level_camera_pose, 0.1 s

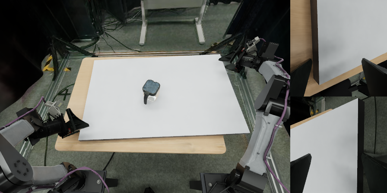R 423 667 602, -53 43 73, 66 75 3, 87. L -339 671 230, 52 67 53, 76 -64 7, 87. Camera 724, -4 86 50, 100 5 0
R606667400447543573566575503087 L415668307552567553576436507087

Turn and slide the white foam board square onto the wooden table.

R608667400447543573566575503087 L415668308551567553577437505087
